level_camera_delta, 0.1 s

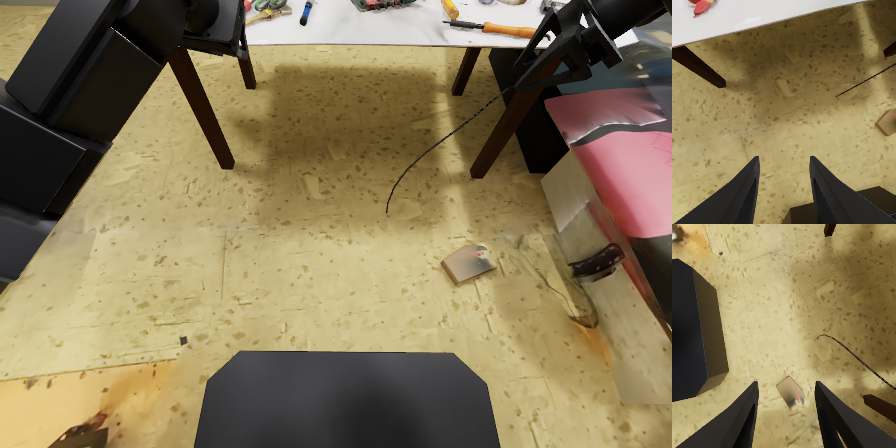R 269 263 397, -52 85 11, 21 1 98, 42. L -159 262 457, 12 85 52, 97 0 -23, 38. Base. Camera 365, 0 87 50, 100 0 0

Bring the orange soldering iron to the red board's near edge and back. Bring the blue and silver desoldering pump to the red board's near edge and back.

R500500500500500500499 L500500500500500500499 B510498500
